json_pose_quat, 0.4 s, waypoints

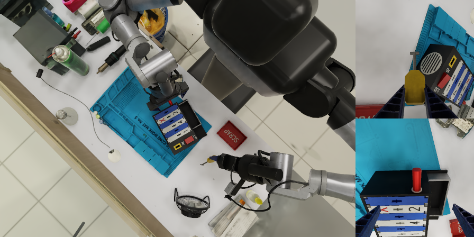R 273 -94 126, 4 17 -98, -96 27 0, 103. L 318 189 134, 38 -44 -81, 34 -75 57, 28. Camera 352 21 1051, -6 -5 -100, -69 72 0
{"right": {"position": [0.273, -0.094, 0.126], "rotation": [0.069, -0.600, 0.795, 0.055], "gripper": 0.103}, "left": {"position": [0.318, 0.189, 0.134], "rotation": [0.273, 0.925, 0.224, 0.141], "gripper": 0.028}}

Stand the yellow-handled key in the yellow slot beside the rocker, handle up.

{"left": {"position": [0.347, 0.135, 0.155], "rotation": [0.264, 0.889, 0.374, -0.011], "gripper": 0.015}}
